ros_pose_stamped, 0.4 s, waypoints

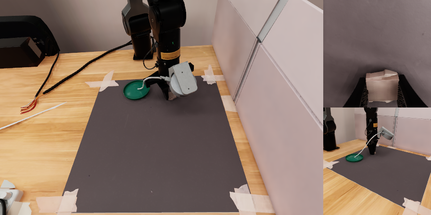R 238 109 12, 6 2 -100, 44 -90 1, 26. Camera 580 120 370, -62 -8 -78, -3 100 -8
pose: {position: {x: 0.2382, y: 0.1089, z: 0.0124}, orientation: {x: -0.973, y: -0.228, z: -0.031, w: 0.001}}
gripper: {position: 0.0256}

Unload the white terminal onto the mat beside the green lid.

pose: {position: {x: 0.2388, y: 0.1110, z: 0.0125}, orientation: {x: -0.974, y: -0.224, z: -0.032, w: 0.005}}
gripper: {position: 0.0481}
